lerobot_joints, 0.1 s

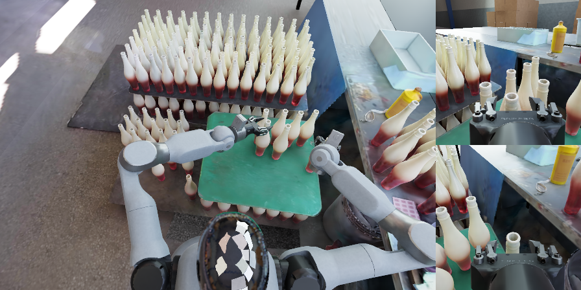R joints -110 -14 78 113 134 -13 71, 551 -490 572, 66 -45 -60, -56 -83 1, 60. L joints 138 76 -94 -82 -113 1 -6, 659 -225 575, 55 -76 -34, -81 -59 0, 61. Camera -83 37 1473, 56 -2 -83, -1 -100 2
{"right_j1.pos": -110.0, "right_j2.pos": -13.8, "right_j3.pos": 78.4, "right_j4.pos": 113.0, "right_j5.pos": 133.7, "right_j6.pos": -13.2, "right_j7.pos": 70.6, "right_grip.pos": 59, "left_j1.pos": 137.8, "left_j2.pos": 75.9, "left_j3.pos": -93.6, "left_j4.pos": -81.8, "left_j5.pos": -112.9, "left_j6.pos": 1.2, "left_j7.pos": -6.1, "left_grip.pos": 60}

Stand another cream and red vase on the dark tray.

{"right_j1.pos": -112.4, "right_j2.pos": -15.0, "right_j3.pos": 77.4, "right_j4.pos": 110.3, "right_j5.pos": 132.2, "right_j6.pos": -11.5, "right_j7.pos": 67.7, "right_grip.pos": 60, "left_j1.pos": 141.1, "left_j2.pos": 77.8, "left_j3.pos": -95.1, "left_j4.pos": -78.2, "left_j5.pos": -110.6, "left_j6.pos": 1.8, "left_j7.pos": -5.8, "left_grip.pos": 60}
